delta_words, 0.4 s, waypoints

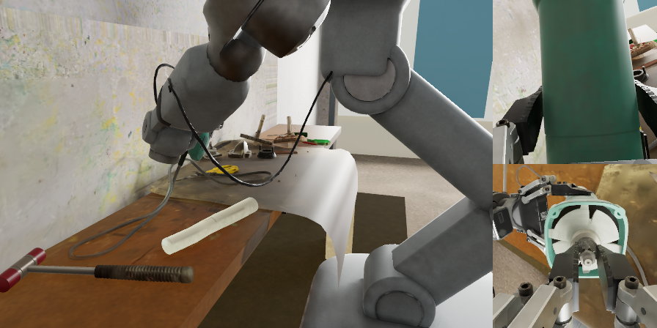R -70 30 1059, -31 81 -51, -2 53 85, 17. L -104 124 1009, 11 4 99, 95 30 -12, 65. Camera 325, 0 25 97, 100 0 0

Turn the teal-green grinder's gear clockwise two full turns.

R right 0 tipaway 0 close 2 L tipaway 0 close 41
